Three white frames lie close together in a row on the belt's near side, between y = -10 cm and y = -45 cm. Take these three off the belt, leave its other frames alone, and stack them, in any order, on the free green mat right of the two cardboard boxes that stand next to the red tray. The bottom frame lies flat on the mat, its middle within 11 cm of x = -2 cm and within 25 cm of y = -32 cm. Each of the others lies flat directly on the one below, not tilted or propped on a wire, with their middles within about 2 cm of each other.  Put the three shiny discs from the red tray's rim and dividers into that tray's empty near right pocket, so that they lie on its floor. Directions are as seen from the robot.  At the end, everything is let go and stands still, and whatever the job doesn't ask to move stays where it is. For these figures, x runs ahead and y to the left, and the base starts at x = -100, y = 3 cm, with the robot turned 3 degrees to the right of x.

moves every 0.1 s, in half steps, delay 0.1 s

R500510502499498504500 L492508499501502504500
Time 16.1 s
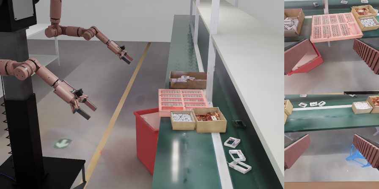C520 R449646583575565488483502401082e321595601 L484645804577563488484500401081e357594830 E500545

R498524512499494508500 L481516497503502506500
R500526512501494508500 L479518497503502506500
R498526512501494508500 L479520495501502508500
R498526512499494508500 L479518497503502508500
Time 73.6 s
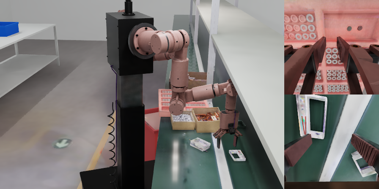C520 R605707618500600500402500482078e543641619 L561699749500600499400500504023e513631788 E500545

R520502489501508498500 L513500506e515492511
R517502491500508500500 L513500506
R515502492500506500500 L511502503
R515502492500504500500 L510502503
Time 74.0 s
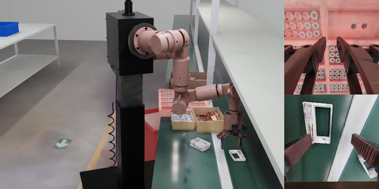C520 R609707616500600500401500489078e547640619 L564699750500600499400500504023e515629789 E500545

R513502491500506500500 L509500505
R514502494 L509500505
R512502495500504500500 L508500502
R509502497 L506500502
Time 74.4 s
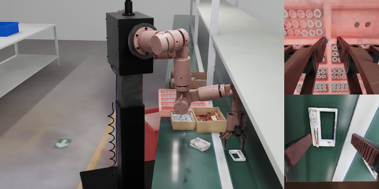C520 R612707615500600500400500492078e549639618 L566699751500600499400500504023e516628789 E500545

R507502496500504500500 L506502502
R508502494 L506502502
R505500497
R505500497 L502502501
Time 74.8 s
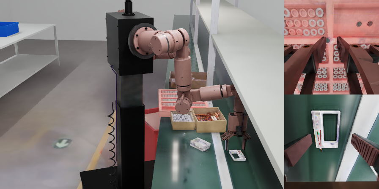C520 R614708614500600500400500494078e551639618 L567699751500600499400500504023e517628789 E500545

R505502497 L501502502
R505504497 L503502503
R505504497 L504502501
R505502497 L502502501
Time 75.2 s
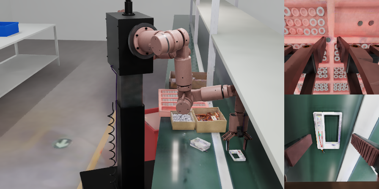C520 R615708613500600500400500495078e552639618 L567699751500600499400500504023e517628790 E500545

R505502497500502500500 L502502501
R505502497e503498509 L502502501
L504502501
R502502501 L504504501
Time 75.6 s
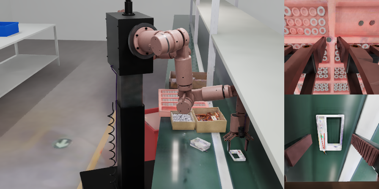C520 R616708612500600500400500496078e553638618 L568699752500600499400500504023e517627790 E500545

R502502499
R502502499
R502504499 L502504501
R502506499 L502504501
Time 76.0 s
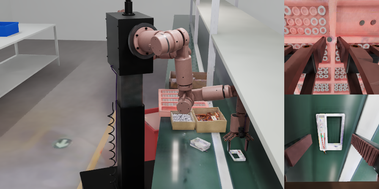C520 R616708613500600500400500496078e553638619 L568700752500600499400500504023e517627790 E500545

R502506499 L500504500
R502504499 L502504501
hold
hold
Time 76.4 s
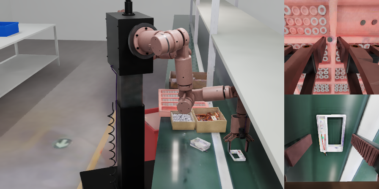C520 R617709612500600500400500496078e553638618 L568700752500600499400500504023e518627790 E500545

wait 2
R500504500 L500504500
R500506500 L502506501
R500508500 L502506499
R500508500 L502506499
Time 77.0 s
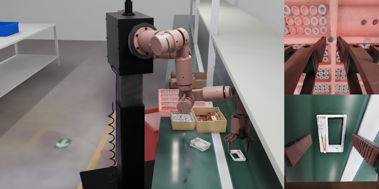C520 R617710612500600500400500496078e554638618 L569701752500600499400500504023e518627790 E500545

R500506500 L502506499
R500506500 L502504499
R500506500 L502504501
R500504500 L500504500
